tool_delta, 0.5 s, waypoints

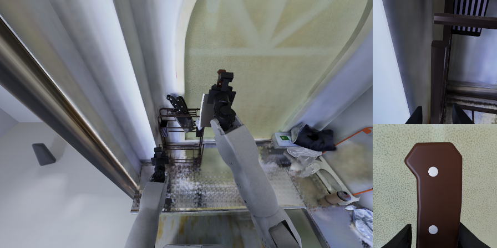R 146 307 526, 10 -1 100, 99 3 -10, 37. L -171 753 472, -13 26 96, 99 0 14, 25. Base. Camera 938, 0 72 69, 100 0 0

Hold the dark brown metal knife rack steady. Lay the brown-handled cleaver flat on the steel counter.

R471567500497485502463 L507500497501501500500 B500500500
